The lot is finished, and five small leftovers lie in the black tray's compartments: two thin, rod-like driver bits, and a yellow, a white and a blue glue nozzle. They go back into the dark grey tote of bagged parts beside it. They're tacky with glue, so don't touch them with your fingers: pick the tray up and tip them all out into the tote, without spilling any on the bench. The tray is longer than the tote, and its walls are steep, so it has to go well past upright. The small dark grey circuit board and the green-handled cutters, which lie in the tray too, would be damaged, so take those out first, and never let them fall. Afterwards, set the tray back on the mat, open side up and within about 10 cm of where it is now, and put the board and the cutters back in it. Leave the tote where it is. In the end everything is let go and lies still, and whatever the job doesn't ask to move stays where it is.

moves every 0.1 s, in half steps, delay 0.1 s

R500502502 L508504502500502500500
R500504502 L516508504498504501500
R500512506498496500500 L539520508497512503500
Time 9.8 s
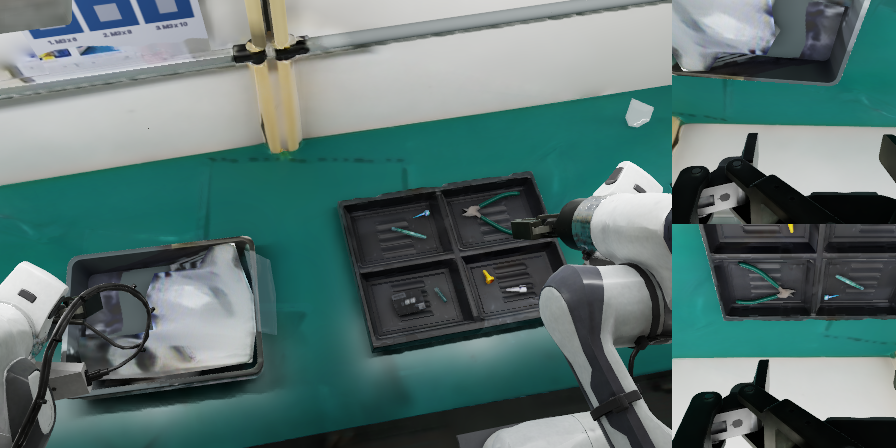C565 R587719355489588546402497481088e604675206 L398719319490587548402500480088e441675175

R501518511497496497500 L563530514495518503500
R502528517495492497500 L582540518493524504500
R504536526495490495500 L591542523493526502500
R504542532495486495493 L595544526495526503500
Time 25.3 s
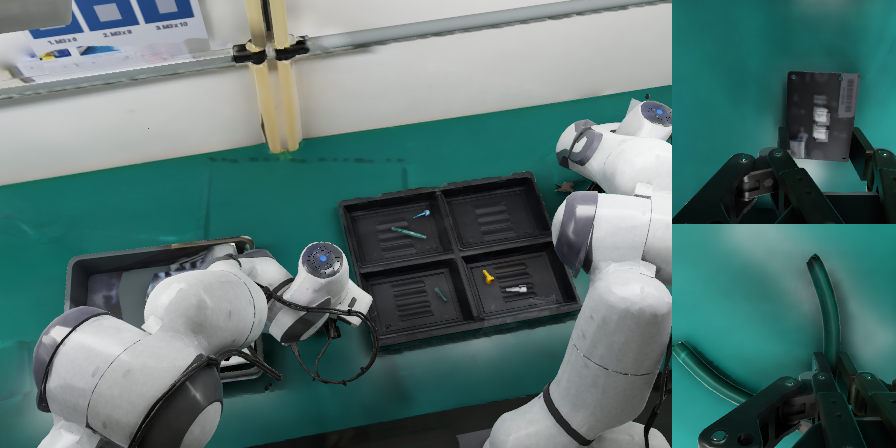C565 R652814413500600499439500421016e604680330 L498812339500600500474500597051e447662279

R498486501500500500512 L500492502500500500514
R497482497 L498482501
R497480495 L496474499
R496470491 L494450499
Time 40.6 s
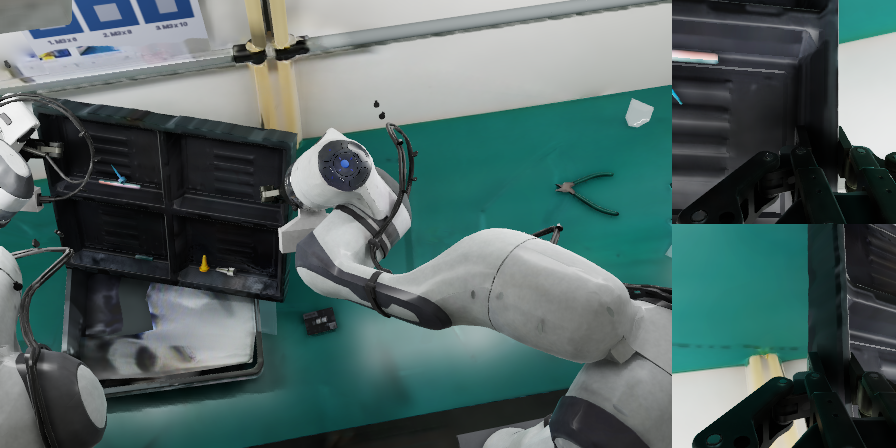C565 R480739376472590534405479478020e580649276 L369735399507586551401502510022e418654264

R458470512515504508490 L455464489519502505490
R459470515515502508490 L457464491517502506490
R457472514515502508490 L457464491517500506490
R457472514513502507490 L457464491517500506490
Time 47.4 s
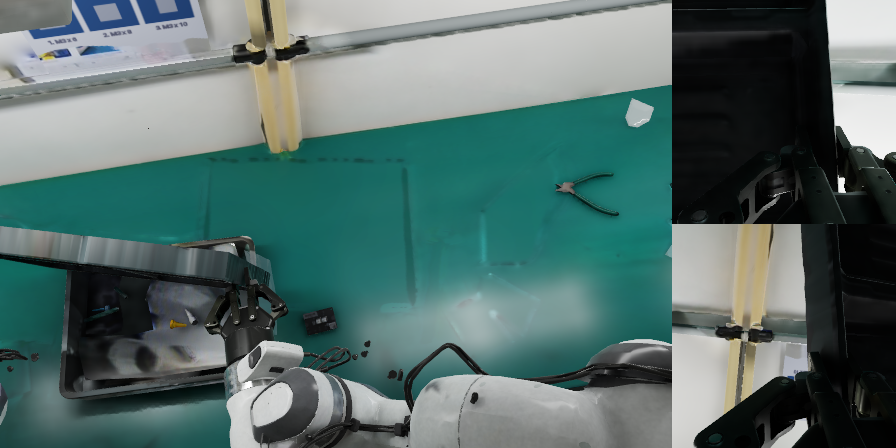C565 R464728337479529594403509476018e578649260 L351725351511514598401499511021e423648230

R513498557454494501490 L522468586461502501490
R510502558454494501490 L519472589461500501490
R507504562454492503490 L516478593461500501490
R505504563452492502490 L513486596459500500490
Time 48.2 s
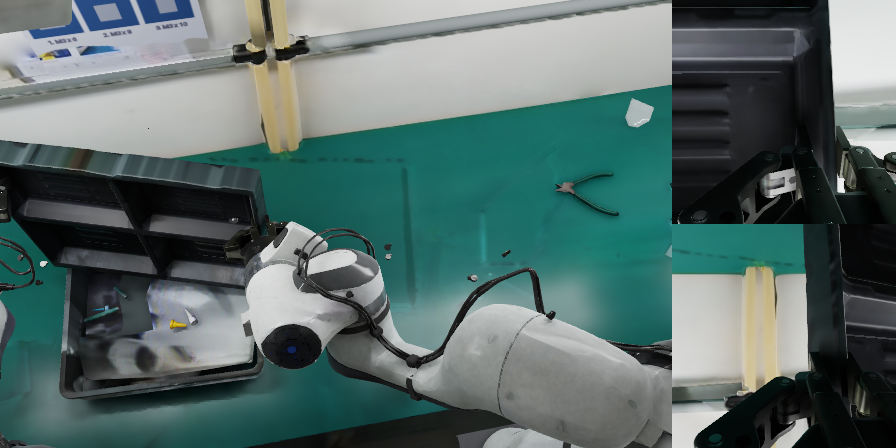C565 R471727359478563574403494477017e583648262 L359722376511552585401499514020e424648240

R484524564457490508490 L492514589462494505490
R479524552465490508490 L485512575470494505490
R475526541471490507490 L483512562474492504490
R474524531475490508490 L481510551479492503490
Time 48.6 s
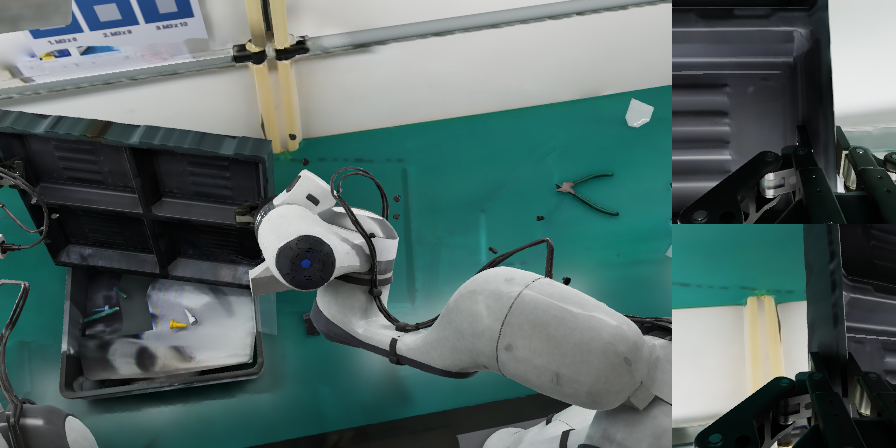C565 R473728369477576561403487479017e582648268 L362724388510567573401499515020e421649249

R474520522478490507490 L481508543481492503490
R475516518482490506490 L483506537485492502490
R476512515484490506490 L484504533487492501490
R477510511486490505490 L483502529489492501490
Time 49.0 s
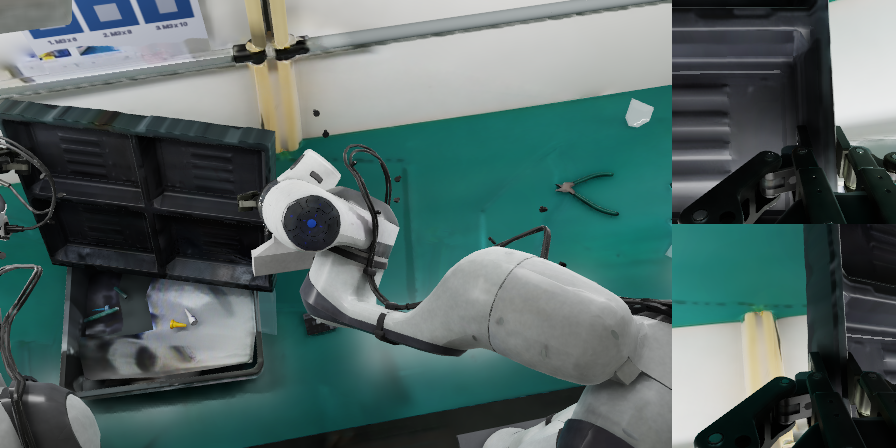C565 R473731374475581553403484480017e580649273 L362726393509574567401498515020e420651255

R477508509486492505490 L483502527487492501490
R479508509486492505490 L485504525487492501490
R479508509486492505490 L485504525487492501490
R480506507491492504490 L484504521492492500490
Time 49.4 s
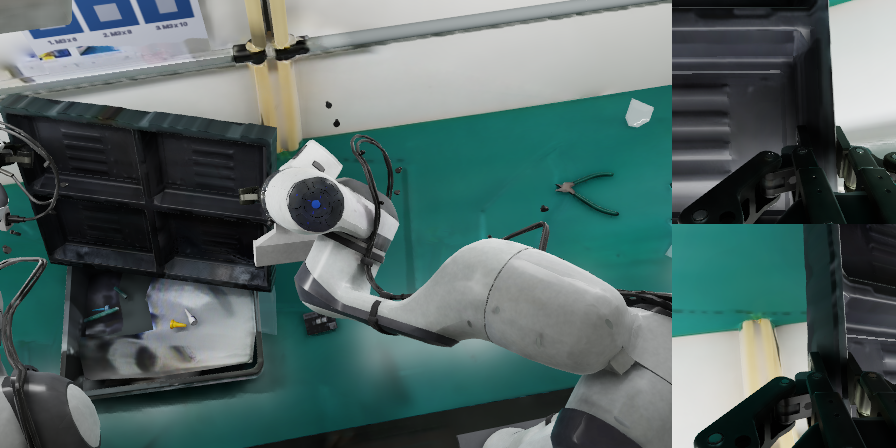C565 R473732376474583549404481480018e579649275 L362727395508577564401497515020e419651257

R479504503493492502490 L484504517494492499490
R478502497495492503490 L483502510494492499490
R479502495495492503490 L484500506494492499490
R479500495495492503490 L484498506496492499490
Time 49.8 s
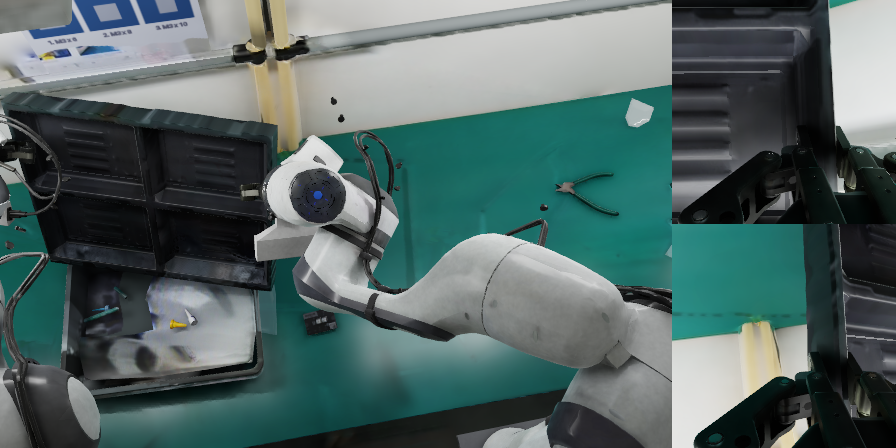C565 R473733377473584548404481480018e579649276 L362728397508578563401497516020e418652259

R479500495495492503490 L484498504496492499490
R481500495495494503490 L484500504496492499490
R484500498498494501490 L489502503497494497490
R490500500 L493502502
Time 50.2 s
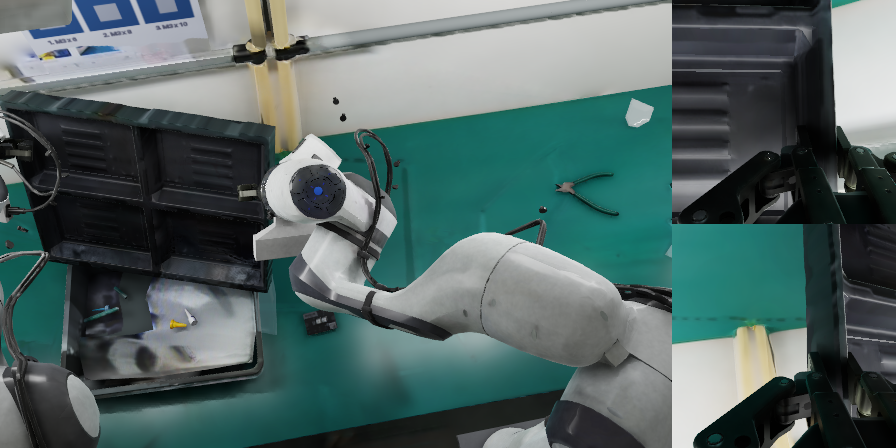C565 R471733376471585545405479479018e579649277 L360727398506579561401497513021e418652260

R494500500
hold
L503498497
L505498497
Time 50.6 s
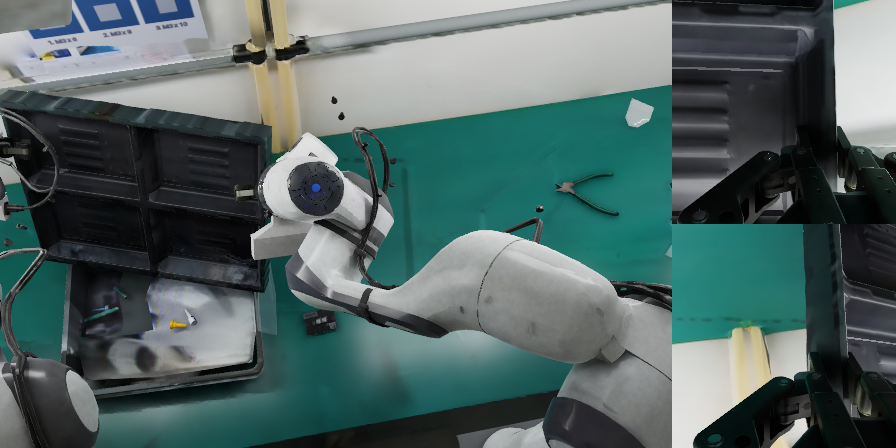C565 R470733377471585545405479478018e578649277 L359728398506579561401498512021e417653261

L505498497
L505498497
L505498497
L505498497
L505498497
L505498497
L505498497
L505498497
L505498497
L505498497
L505498497
R508502500 L511502499498500500490
R516504502496500501490 L517504498496500501490
R541514508487498501490 L543518500487498501490
R568524515479498501490 L569532503481496501490
R576524517481498501490 L575534506481498501490
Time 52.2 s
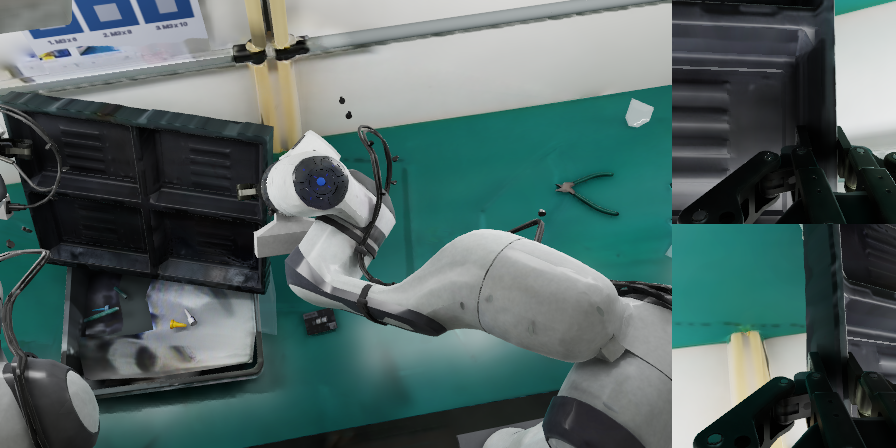C565 R472734377469586541405477477018e578649278 L361728398505581558401498511021e418653261

R589528516477498500490 L589542508477498500490
R593530509475500500490 L594552503475498500490
R598532506471500499490 L597558501471498501490
R599534508471500499490 L600560502471498501490
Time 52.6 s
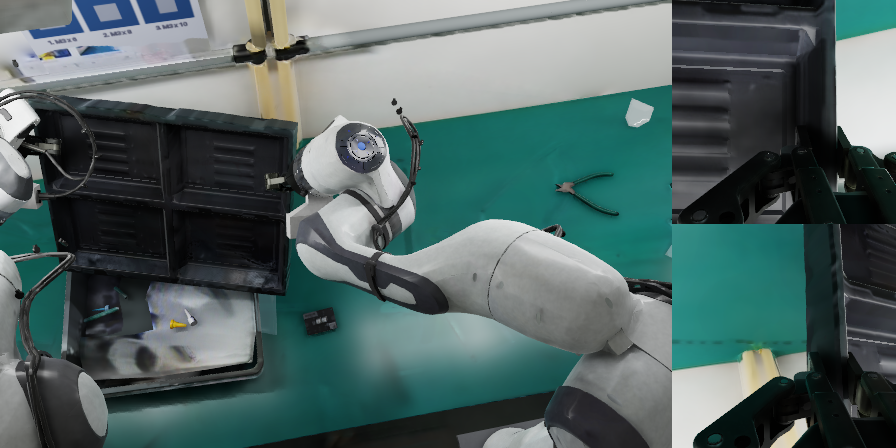C565 R483739381467589530406473477018e580649278 L371733399502587548400498508021e419653262

R599534508469498499490 L600562504471500501490
R597534508469498501490 L598560506471500501490
R593534507469498501490 L595560507471500501490
R591536508467498502490 L595560509469500501490
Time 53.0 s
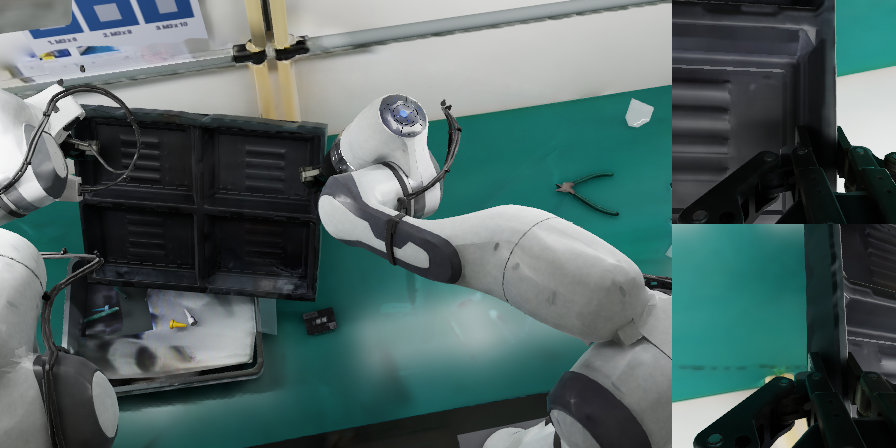C565 R497745384466593517407470478018e582649280 L384740398500593536400498505020e421654265

R588536512467498502490 L588560510470500503490
R585538515467498502490 L586560511470500503490
R582540520467498502490 L583560513470500503490
R579540522467496502490 L581560512472500503490
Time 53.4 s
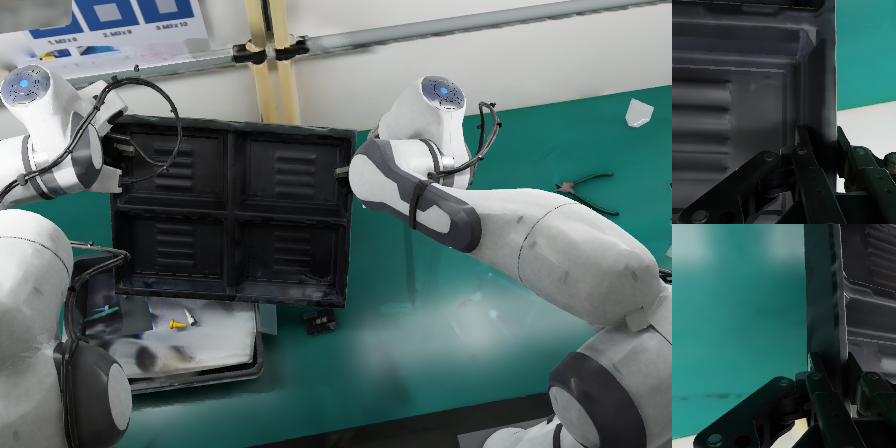C565 R511750385465594504408467481018e583650282 L398746398499598522400499503020e424655269

R581540522468496502490 L581560512473500501490
R583540523469496501490 L584560511473500501490
R582538520469496501490 L582558508473500501490
R584536519469496501490 L585556507475500502490
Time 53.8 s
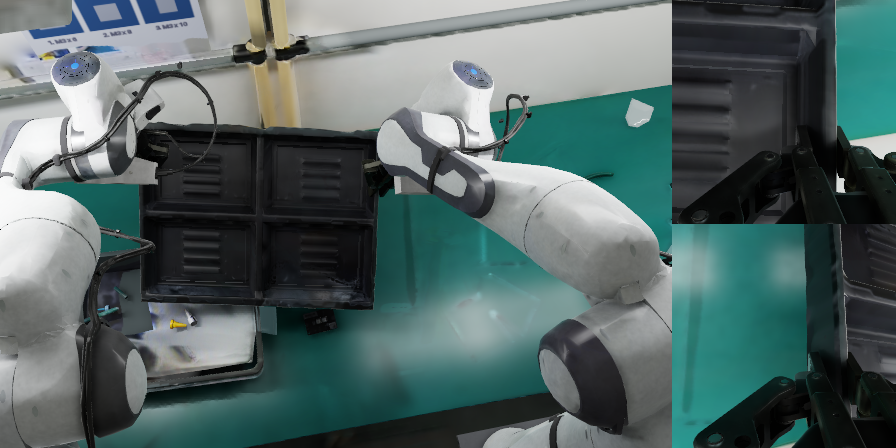C565 R523756388465593491408464482018e583651288 L411753398499600508400499500020e426659276

R586534517468498502490 L587554505477500502490
R586534517468498502490 L588554503477500502490
R589532514468498502490 L591552500477500502490
R589532514469498501490 L591552500477500502490
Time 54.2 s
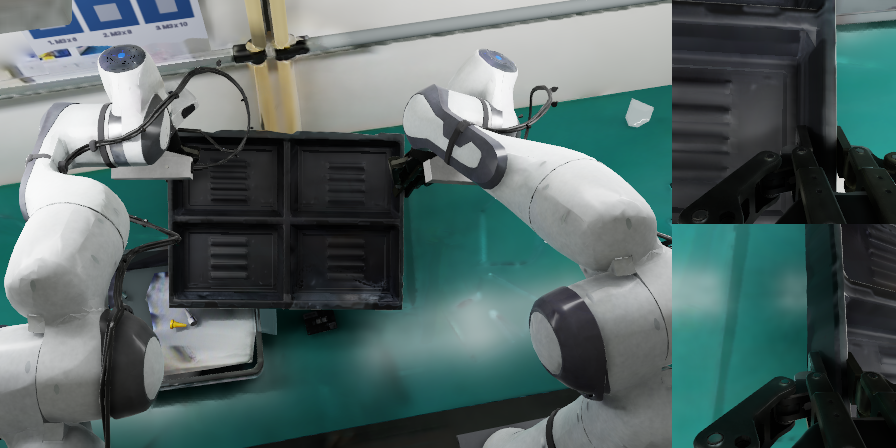C565 R536762391466592480409462483018e583654296 L423759397498600497400498497020e429663282

R589530514471498501490 L591552500479502501490
R592528513471498499490 L593552498479502501490
R594524511473498500490 L596552497482502500490
R597522510474498498490 L598550494482502500490
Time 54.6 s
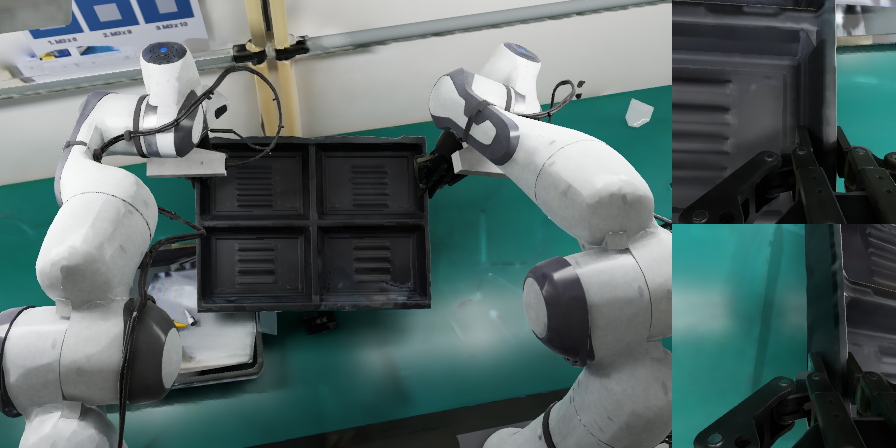C565 R549768393465589471410460484018e584657304 L436764396498599488400497494020e432667288

R599520508474498498490 L601550492482502498490
R601518507474496496490 L603548491482500498490
R602516505474496496490 L604548489483500496490
R604516503474496496490 L606550487483500496490
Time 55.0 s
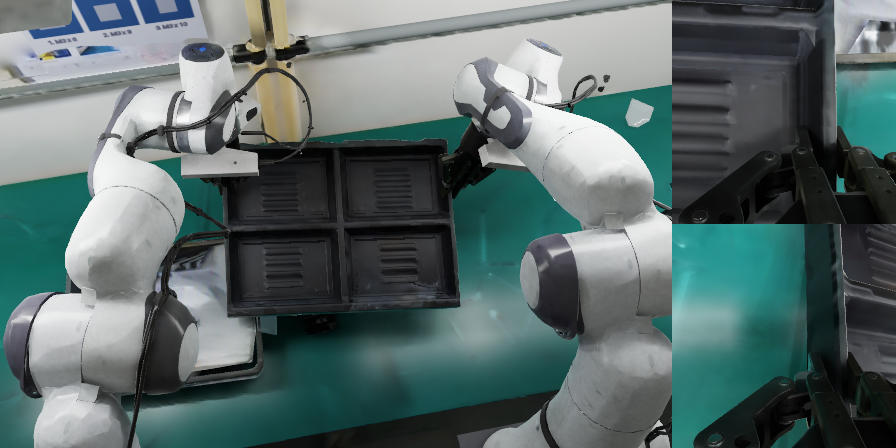C565 R564773395466586463411458484018e586662312 L450769394497598480401495491020e437672293

R607516502474496496490 L608550488483500494490
R605516501474498496490 L609550486483498494490
R607516500474498496490 L611550486483498494490
R607516500474498496490 L611550484481498493490
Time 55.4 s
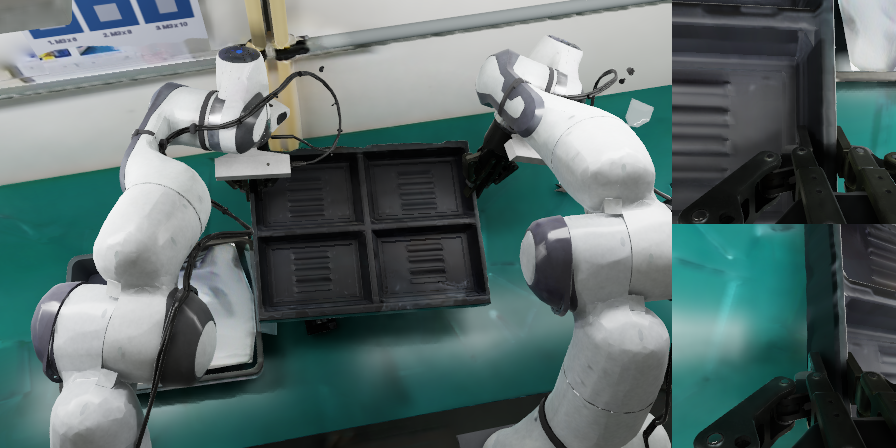C565 R575776397468584457411458484018e588667319 L462773393497597475401494489020e440676296

R606516498473498493490 L611550484482498491490
R606518498475498494490 L611554484484498492490
R606520496475496494490 L611556484484498492490
R605522493477496494490 L609556484485500492490
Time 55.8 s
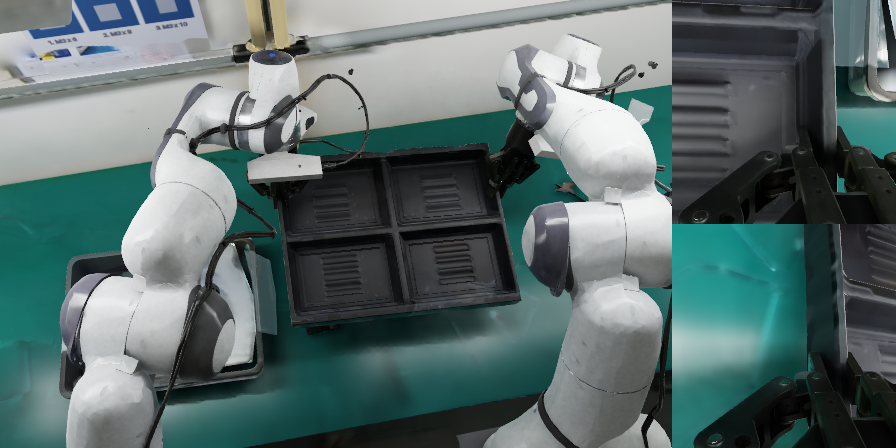C565 R589780399470582452411458483018e592673325 L476777391499595469401494486020e445682300

R605526491478498497490 L610558482487500493490
R605528491478498497490 L610560482487498493490
R602528488478498497490 L608560481490498491490
R600528488481498495490 L604562481490498491490
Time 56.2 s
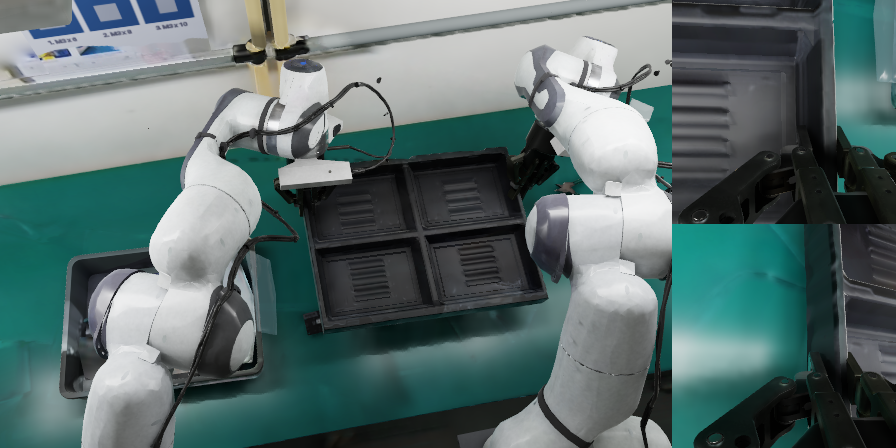C565 R602786401472581448411457482018e596680331 L489783389499594466402493483020e450689303

R598530485483498496490 L602564480492498492490
R597534485483498496490 L600568480494500492490
R595538482484498496490 L599572482494500492490
R579550481484500496490 L582586485496502491490
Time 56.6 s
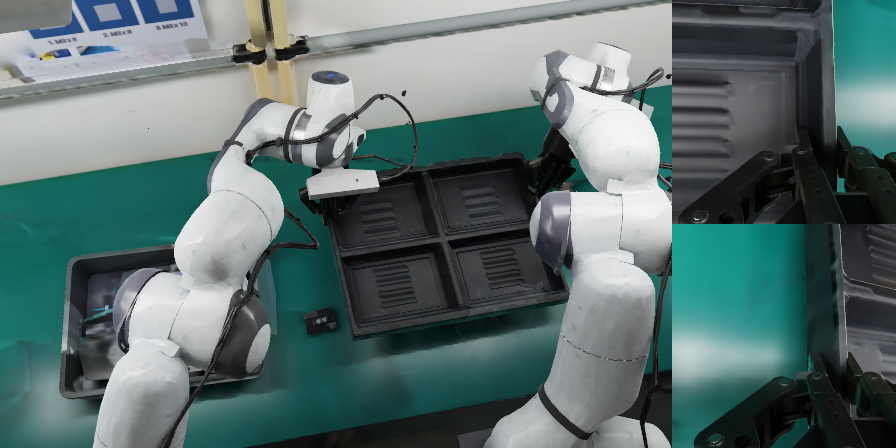C565 R614793402474580446412458480017e600688336 L501790387500593464402493480021e455695305

R561564480484502496490 L563602489496502491490
R540564479484502496490 L543604494496504491490
R526560478484504496490 L528598497496504491490
R520542478486504497490 L521580499496504491490
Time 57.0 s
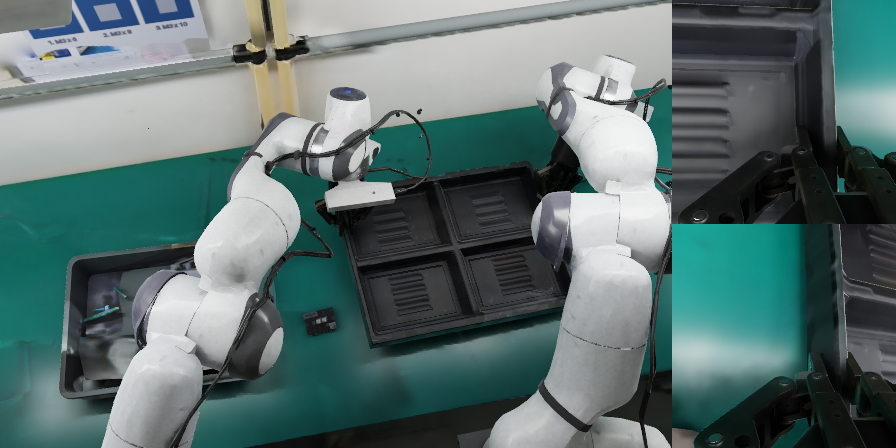C565 R620804402475580445412457479017e603695339 L508800385501593463402493479021e459702306

R518526478486504497490 L518562500498504491490
R518512478488506497490 L518548502500504492490
R520510478488506497490 L520540503500504490490
R520508478488506497490 L520536503500504490490
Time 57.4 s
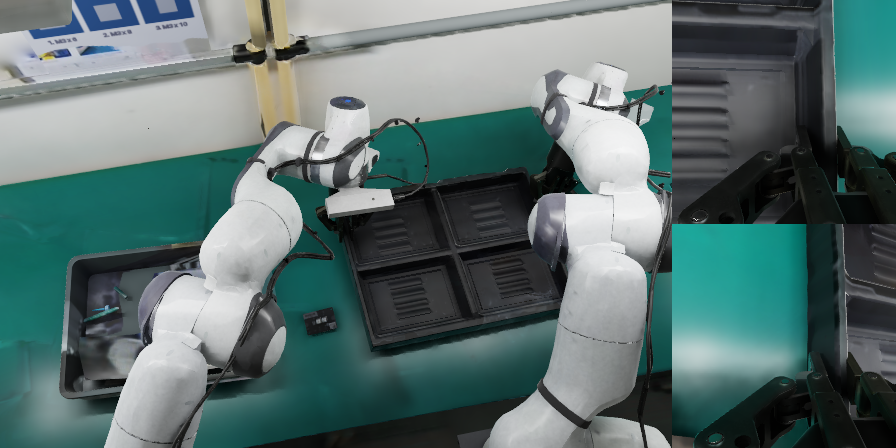C565 R620808403475579444412458479017e603699341 L508806385501593462403492479021e459706308

R520508478488506497490 L520534503500504490490
R520506478488506497490 L520532503500506490490
R520506478488506497490 L520530503500506490490
R520506478488506497490 L520530503500506490490
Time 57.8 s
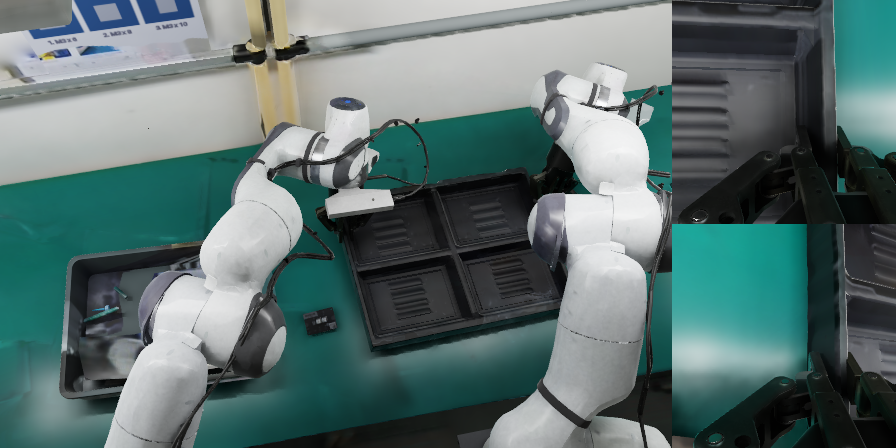C565 R620809403475579444412458479018e603699341 L508807385501593462402493479021e459707308

R518504478488506497490 L518528500500504492490
R516500479490506498524 L516516500500504494522
R509498480490504498524 L513504499499504496522
R506494483492502498524 L509492498500502498522
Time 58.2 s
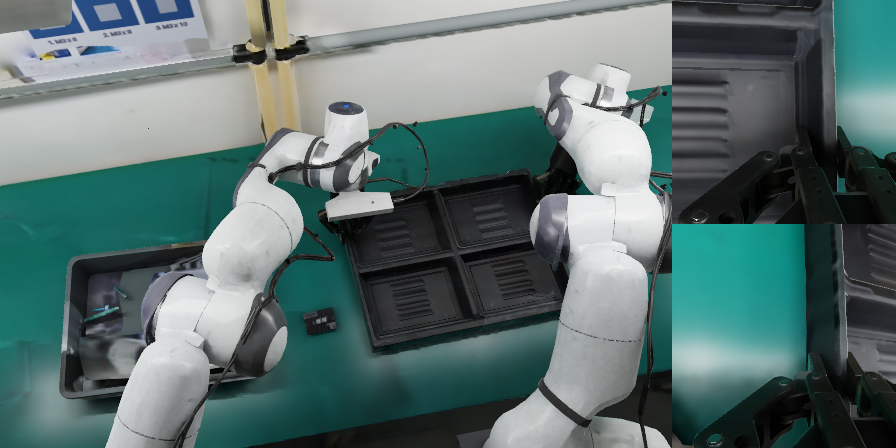C565 R622809402474578443412457481022e605700342 L510810385503593462402496480025e459708308

R507492489497502495517 L502486499500502498513
R508488502501500494505 L493472502
R509484504502500492500 L484458504
R507470504502500492500 L483432504
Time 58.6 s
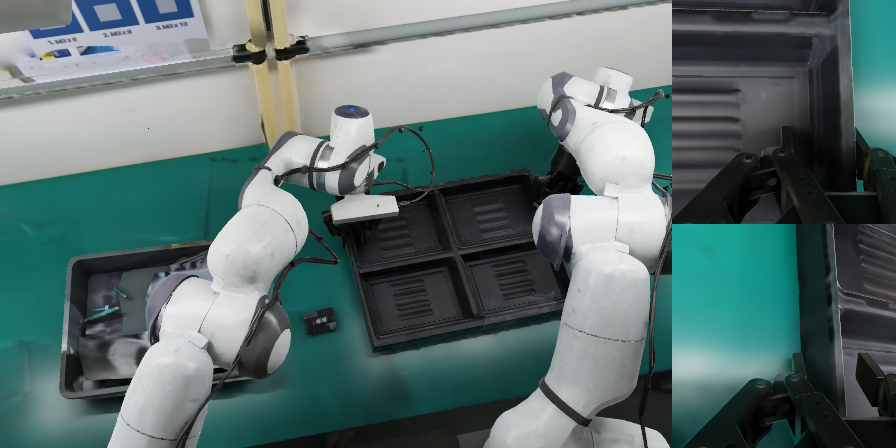C565 R622809399472575440412455483042e605701342 L513811384504593463402496481043e460709308

R509458504502500492500 L481408501
R511442505504500493500 L476398482502516499500
R511428505504498491500 L468398463503530497500
R523426508513492491500 L461422441505544495505
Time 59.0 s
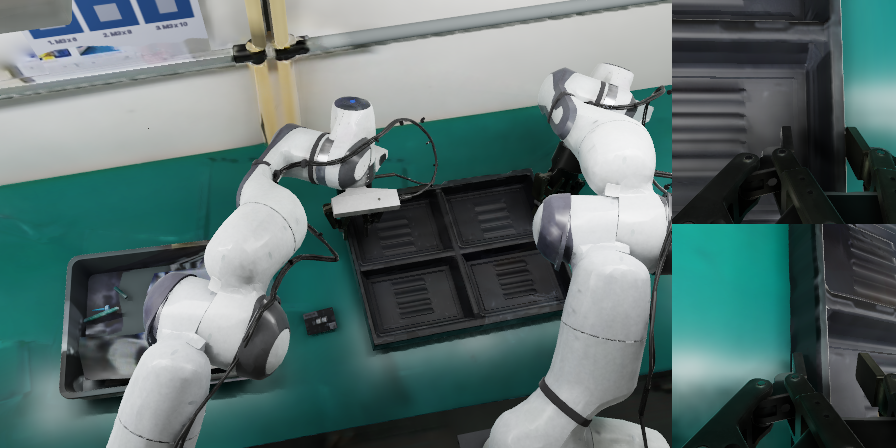C565 R622805400473575440413454483042e605700341 L514804386505594465401499484043e460706307

R532430512521488491500 L453446424507550498505
R540448512527482492500 L444468420511554499507
R545468511532476494500 L439478415512556501500
R548486506535474492500 L435480414513556499500
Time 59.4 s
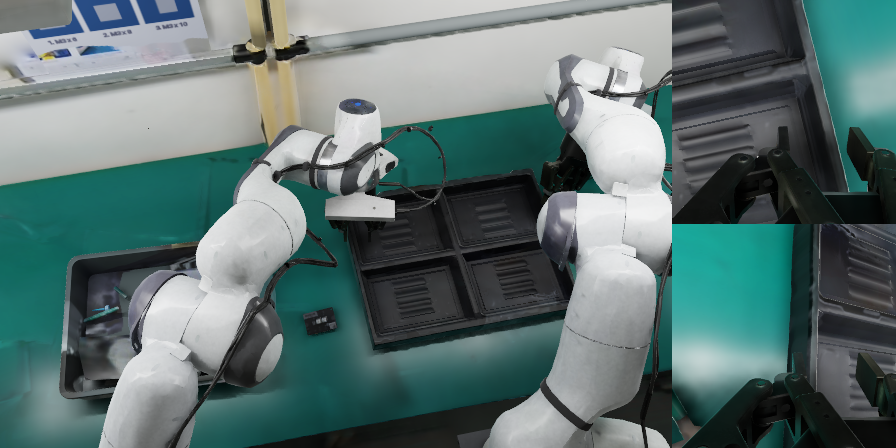C565 R626797404478581445413459474042e605694339 L514799379502595469401506511050e459693302

R547494501535472492500 L433478413513556499500
R546496499534472494496 L433476415515556500500
R544494499536472495500 L430476417515556498500
R544492499536472495495 L432476417515556498507
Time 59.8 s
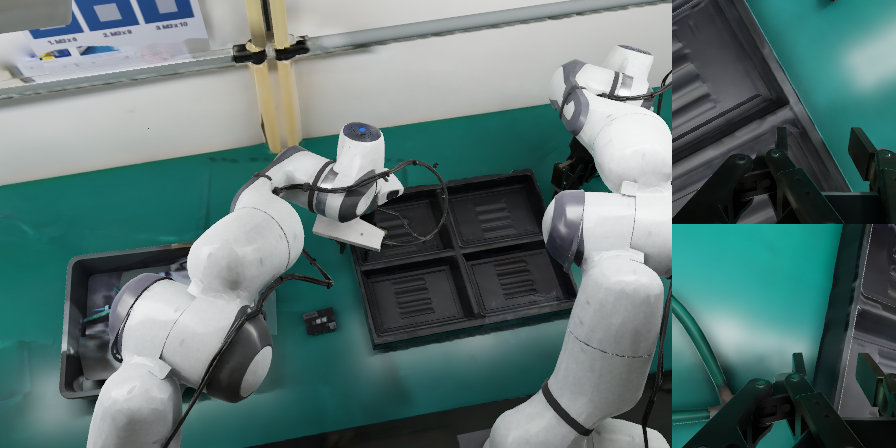C565 R632798407485588454416464460040e605689336 L513800371499597474406508534050e457683297

R546488499537472493500 L432476417515558498507
R546486497535472492500 L432476417515558498509
R544486497535472492500 L432476419515558498500
R544486497534470494500 L432478419517556498505
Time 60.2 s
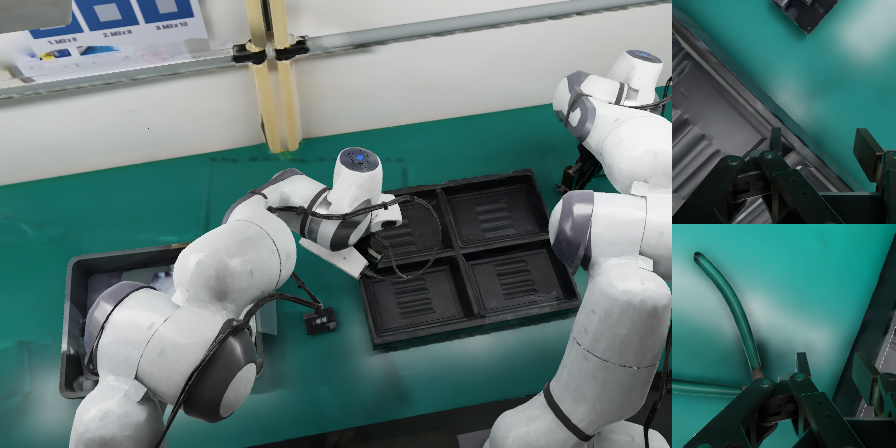C565 R638799410491594467421473445037e605683332 L510800363498598481420510559058e454674290

R544488497536470495500 L432478419517556498500
R544490497536470495500 L433478420517556498505
R542492498537472493500 L434478418516558500500
R538500497534472494495 L433482420516558500500
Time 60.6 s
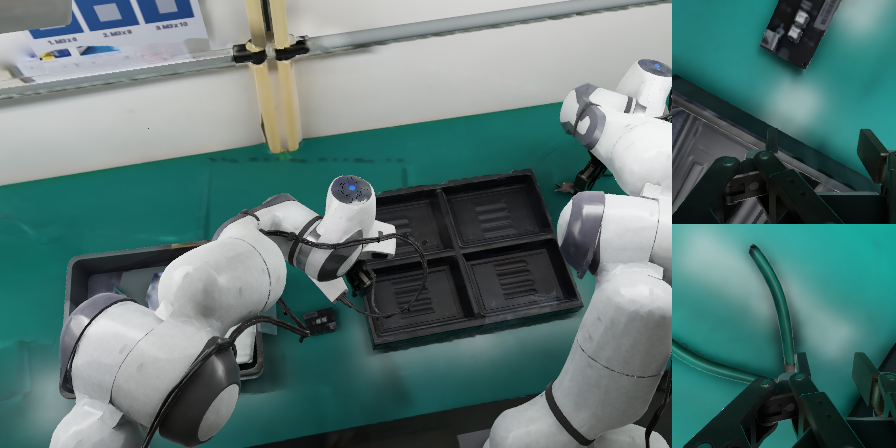C565 R645800413496598481428483432037e606679329 L508800354499599489439508578063e450667283

R533506498534474494495 L435486422516556500500
R520502493526480496495 L439486437512542501500
R511500490519486497500 L441496448512532503500
R503496488515490498500 L445500457510526502500
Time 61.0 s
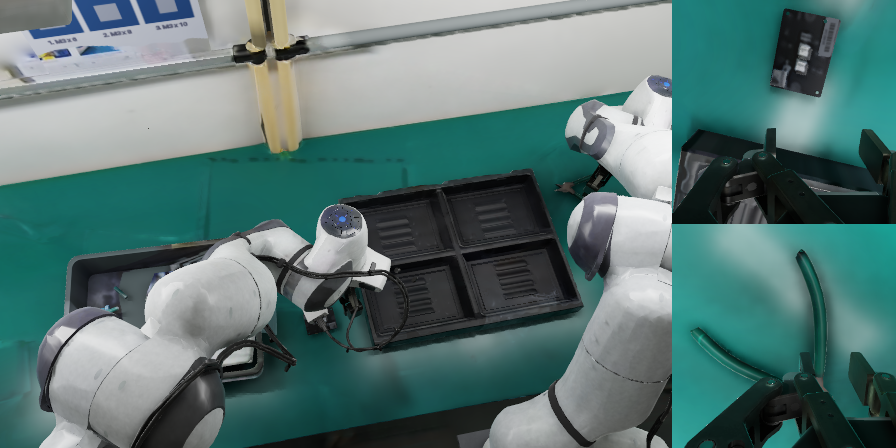C565 R651804414499600492436493424032e608677327 L506801346501600494459505591064e448662278

R498494491515492498500 L448506462510524502500
R498494491513494497500 L451506465507522504500
R498494491513494499500 L452502468507520504500
R500490492513494499500 L455496472507516506500
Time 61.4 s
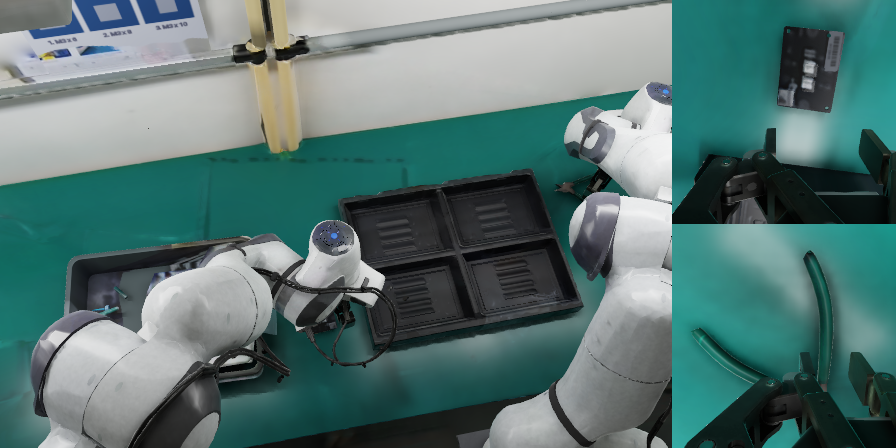C565 R651806414499600495438496422032e609677327 L504804343502600497468504595064e447661277

R500490492511496499500 L458496477507512506500
R500492492511496499500 L458498479505510505500
R498494491511498499500 L459502482505508505500
R498492493511496499500 L461500484505506505500
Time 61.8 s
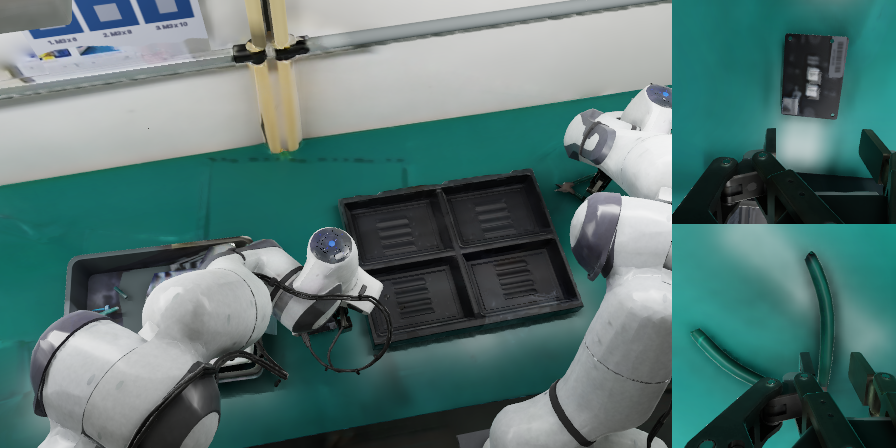C565 R652807414500600495438496421032e609677327 L503805342503600498472502596064e447661277

R500492494511498499500 L461498484505506505500
R500490494511498499500 L462496486502504507500
R500488494509498498500 L462494486502504507500
R500488494508498500500 L462494488502504507500
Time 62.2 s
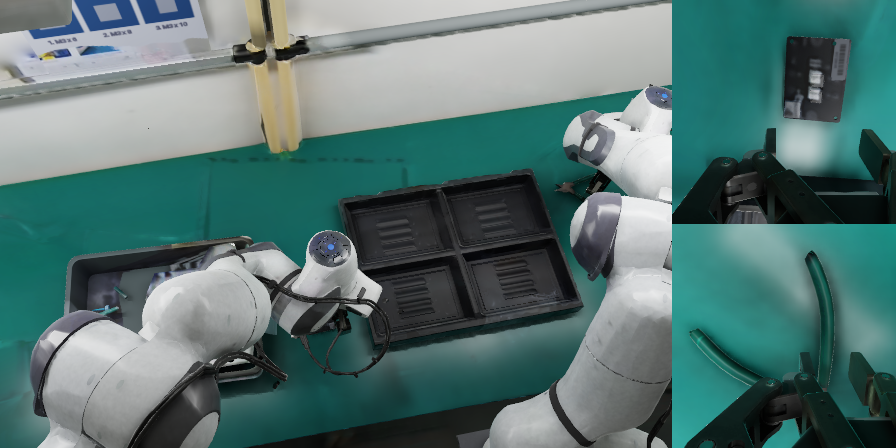C565 R652807414500600496438497421032e609677327 L503806341503600499473502596064e447661277

R500488494508498500500 L462494488502504507500
R498488491508498500500 L466492489503502505500
R498490485 L474490489
R496492483 L485486492
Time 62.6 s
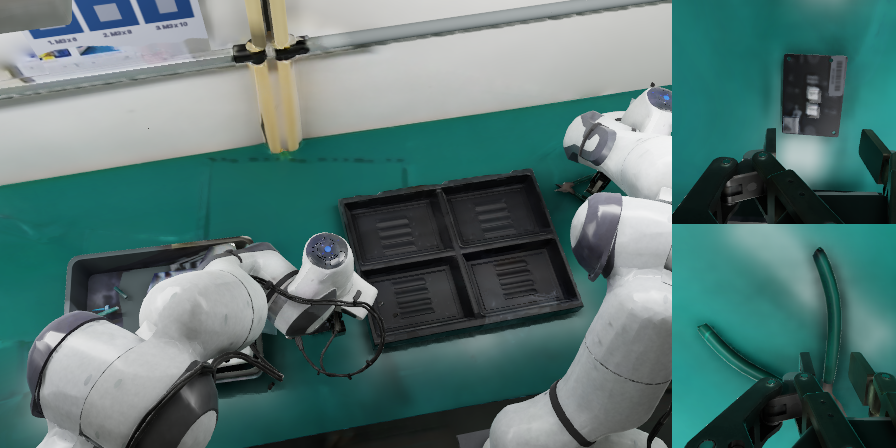C565 R652807415500600499439499421032e609677326 L500807341501600499474501597064e446661276

R498494485 L495488495
R500498492 L500492498
L504498499
R503504503 L506502500
